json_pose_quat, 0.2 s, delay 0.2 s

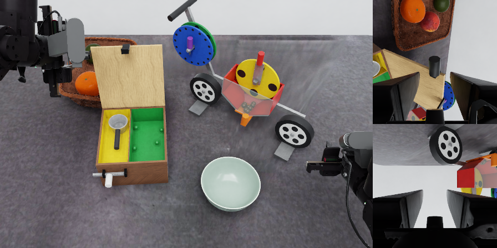R 275 -319 177, 91 0 -42, 0 100 0, 35. L 436 240 278, 72 -21 -66, 68 5 73, 43. Camera -138 0 753, 63 -1 -78, 0 -100 1
{"right": {"position": [0.275, -0.319, 0.177], "rotation": [0.539, -0.002, 0.843, 0.000], "gripper": 0.035}, "left": {"position": [0.436, 0.240, 0.278], "rotation": [0.358, 0.658, 0.629, 0.208], "gripper": 0.043}}

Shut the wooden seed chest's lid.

{"right": {"position": [0.275, -0.319, 0.176], "rotation": [0.539, -0.003, 0.842, 0.001], "gripper": 0.037}, "left": {"position": [0.459, 0.233, 0.257], "rotation": [0.357, 0.658, 0.629, 0.208], "gripper": 0.044}}
